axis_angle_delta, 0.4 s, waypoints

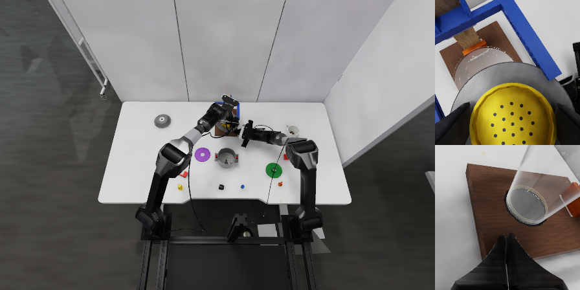R 477 -50 27, 43 76 -50, 89 -27 35, 0. L 477 1 143, 45 -23 -86, -51 -86 -4, 72. Camera -151 46 1043, 47 0 -88, 2 -100 1

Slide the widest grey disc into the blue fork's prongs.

right position: 0.0 0.0 0.0; rotation: -0.50 -0.09 -0.86 0.1
left position: 1.5 0.3 -0.2; rotation: 0.20 0.91 -0.36 0.5; gripper: 3.0
